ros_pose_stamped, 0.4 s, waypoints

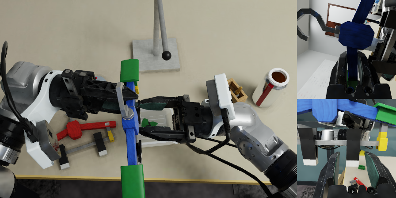R 260 10 242, -7 96 27, 100 7 2, 37. L 256 23 306, -23 -96 17, -25 -11 -96, 14. Camera 68 -2 670, 46 0 -89, 0 -100 0
right_pose: {position: {x: 0.2599, y: 0.0095, z: 0.2420}, orientation: {x: -0.408, y: -0.447, z: -0.549, w: 0.577}}
right_gripper: {position: 0.0369}
left_pose: {position: {x: 0.2560, y: 0.0230, z: 0.3059}, orientation: {x: -0.005, y: -0.643, z: 0.746, w: 0.173}}
left_gripper: {position: 0.0140}

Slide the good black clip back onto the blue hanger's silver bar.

right_pose: {position: {x: 0.2634, y: -0.0452, z: 0.2438}, orientation: {x: -0.420, y: -0.439, z: -0.559, w: 0.565}}
right_gripper: {position: 0.0379}
left_pose: {position: {x: 0.2627, y: 0.0237, z: 0.2906}, orientation: {x: 0.077, y: -0.643, z: 0.757, w: 0.088}}
left_gripper: {position: 0.0000}
